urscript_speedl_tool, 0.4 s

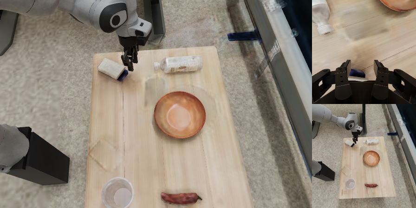R -105 810 592, 4 97 -25, -28 -23 -93, 45. Camera 931, -1 89 45, 100 1 0

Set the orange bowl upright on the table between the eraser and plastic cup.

speedl(in_tool([0.114, 0.007, -0.002, -0.22, 0.05, -0.21]), a=5)
rq_move(120)
